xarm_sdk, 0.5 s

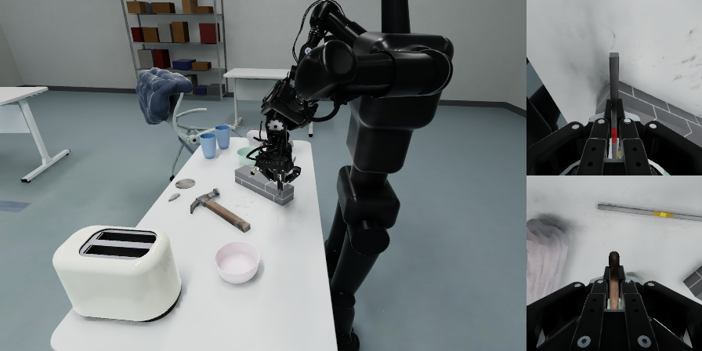R 307 -308 128, 21 6 -98, 7 100 7, 12. L 301 111 102, -5 -30 -95, 99 -14 -1, 8. Camera 283 904 572, 8 -87 -48, -100 -10 0
right.set_servo_cartesian([306.8, -308.3, 127.7, 175.7, 12.1, 175.3])
right.set_gripper_position(115)
left.set_servo_cartesian([301.1, 111.0, 101.9, -179.5, 17.8, 82.0])
left.set_gripper_position(74)

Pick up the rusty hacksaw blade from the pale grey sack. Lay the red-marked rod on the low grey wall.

right.set_servo_cartesian([312.2, -274.6, 130.4, 175.9, 16.1, 200.7])
right.set_gripper_position(0)
left.set_servo_cartesian([303.0, 100.7, 73.5, -180.0, 17.8, 81.2])
left.set_gripper_position(252)
